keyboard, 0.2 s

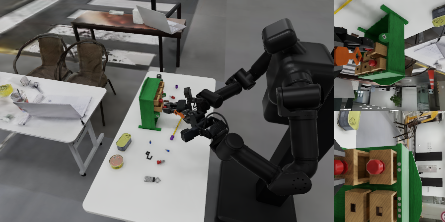R -4 875 946, -96 22 18, 19 1 98, 31. L 95 771 782, -55 34 76, -20 -94 28, 25. Camera 1042, 0 69 73, 100 0 0

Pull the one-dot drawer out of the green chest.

R> r1 i1 x6 L> x25
